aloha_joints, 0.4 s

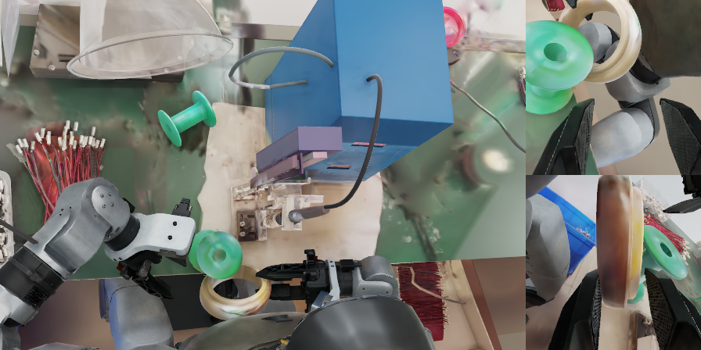R joints 20 -27 3 -6 -3 -62 71, 81 -51 69, 5 96 -27, 78 13 61, 29. L joints -29 70 -35 -26 -36 27 -85, 103 84 109, -57 -63 -52, -82 38 43, 47. Camera 143 191 852, 13 -31 -94, -7 -95 30
[-0.511, 1.222, -0.611, -0.461, -0.629, 0.474, -1.480, 0.57, 0.348, -0.463, 0.057, -0.109, -0.051, -1.075, 1.240, 0.35]

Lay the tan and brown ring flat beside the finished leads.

[-0.632, 1.187, -0.767, -0.413, -0.627, 0.424, -1.495, 0.56, 0.289, -0.422, 0.091, -0.065, -0.096, -1.146, 1.245, 0.00]
